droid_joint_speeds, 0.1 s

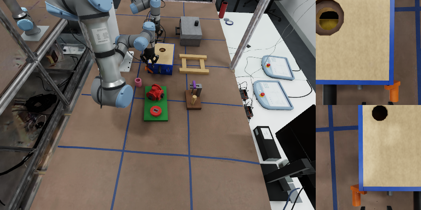R joints 23 -66 118 -100 107 -14, 307 -163 119, 0 0 -100, 100 -5 0, 34. L joints -25 -114 -117 -83 -108 21, 323 181 119, -1 0 -100, -100 5 1, 34. Camera 421 -1147 986, -3 58 -82, 100 6 1

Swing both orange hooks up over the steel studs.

[-0.11, -0.04, 0.06, 0.00, -0.07, 0.09, 0.62, 0.11, 0.05, -0.08, 0.01, 0.07, -0.08, 0.62]
